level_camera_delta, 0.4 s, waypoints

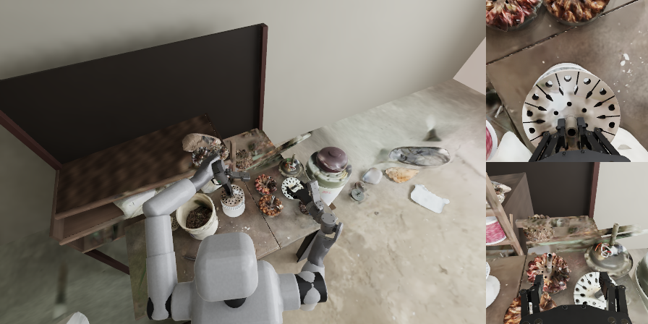R 236 955 589, -36 25 90, 93 -1 37, 72. L -94 1047 606, 23 97 2, 11 -1 -99, 16. Camera 1216, -2 79 62, 100 3 0

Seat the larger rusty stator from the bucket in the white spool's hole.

L500507503500500500484
